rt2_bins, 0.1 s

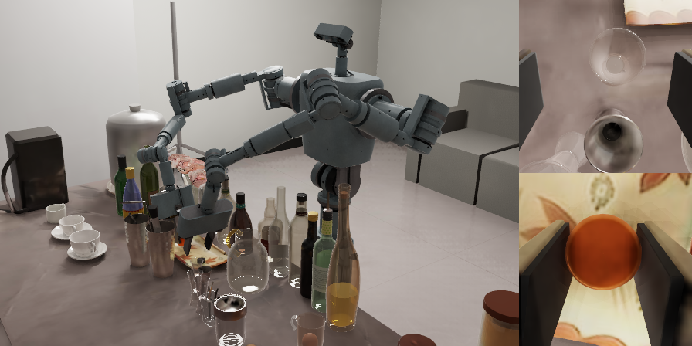R 544 -177 53, -5 28 -96, 98 18 0, 30. L 615 78 148, -2 -45 -89, -100 6 -1, 62. Camera 1333 1480 958, -52 -78 -34, -83 56 0

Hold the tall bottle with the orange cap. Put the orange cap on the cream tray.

0 128 129 126 128 128 128 207 128 128 128 128 128 128 74
